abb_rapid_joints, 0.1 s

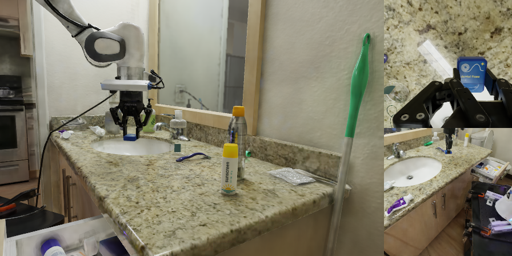R joints -11 8 -29 -131 6 138 -65, 401 -339 80, 1 1 -100, -32 95 0, 39. Camera -278 -844 235, 91 39 -15, 40 -92 3
MoveAbsJ [-11.2,7.9,-29.0,-131.3,5.7,137.9,-64.5], vmax, fine, tool0;
g_MoveTo 38.7;

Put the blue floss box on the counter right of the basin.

MoveAbsJ [-12.5,5.1,-31.4,-134.5,3.2,138.8,-61.7], vmax, fine, tool0;
g_MoveTo 0.0;
